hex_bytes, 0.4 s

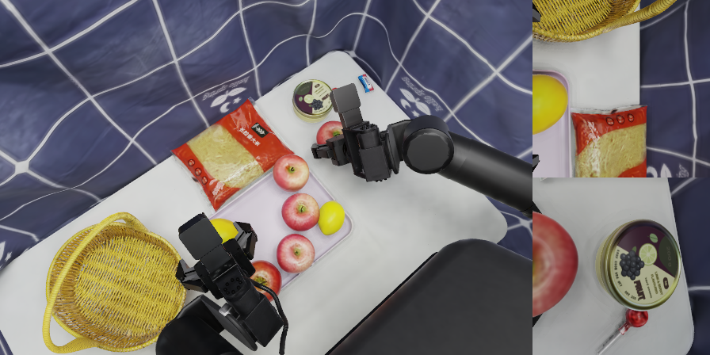R 154 814 353, -19 86 47, 93 1 37, 76. L -104 698 105, -39 74 54, 81 0 59, 107. Camera 832, 0 95 31, 100 0 0

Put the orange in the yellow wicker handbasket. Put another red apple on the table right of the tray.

8257F275C7F77F57FD00262A8D18F882974E7EE000
